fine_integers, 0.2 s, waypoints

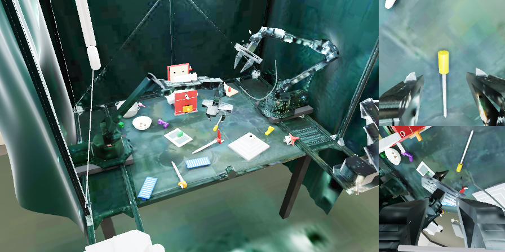R 80 -239 292, -6 59 -80, -49 -72 -50, 33. L -2 -86 68, -3 3 -100, 68 73 0, 54. Camera -1021 484 936, 73 -30 -62, -38 -93 0
7952,-23861,29175,-24473,6194,2808,3301,-216,-8644,6751,-11416,-28896,-240,5405

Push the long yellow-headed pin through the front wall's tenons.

7957,-23855,29201,-24467,6197,2807,3298,-219,-8633,6739,-11401,-28904,-215,3646
